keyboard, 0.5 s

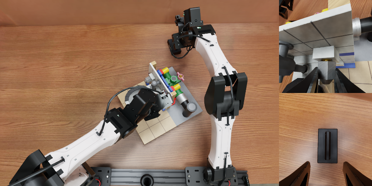R 184 784 557, -13 87 48, 97 0 25, 48. L 65 728 256, 50 65 57, 45 37 -81, 22. Camera 888, 0 93 36, 100 0 0

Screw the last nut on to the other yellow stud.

R> x1 L> f1 i1 j1 x6
